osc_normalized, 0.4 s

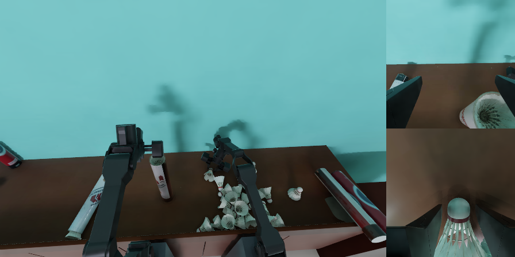R 477 -93 22, -13 34 -93, -39 -88 -27, 40. L 351 237 443, 77 3 -64, 1 -100 -2, 86. Camera -89 48 983, 70 -3 -71, -5 -100 -1

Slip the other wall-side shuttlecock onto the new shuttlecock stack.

[-0.001, 0.002, -0.017, 0.002, 0.001, 0.004, 0.47, 0.000, 0.000, 0.000, 0.000, 0.000, 0.000, -1.00]
